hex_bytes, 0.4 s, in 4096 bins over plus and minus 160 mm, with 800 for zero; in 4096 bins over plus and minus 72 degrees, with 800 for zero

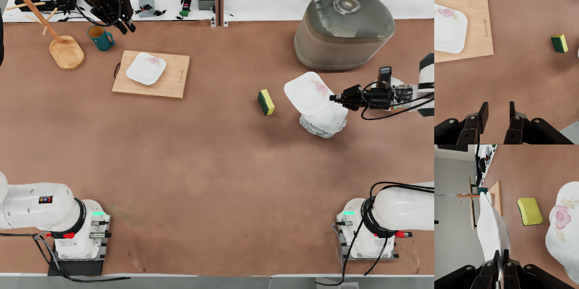R 413 819 490, -89 38 23, 37 92 -11, 8. L -283 612 620, 37 91 -17, 90 -40 -18, 32. Camera 1032, -1 93 36, 100 1 0

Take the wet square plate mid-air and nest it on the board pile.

8C23F6BD980468B75CFFF9CABAFC496757928EDA3A
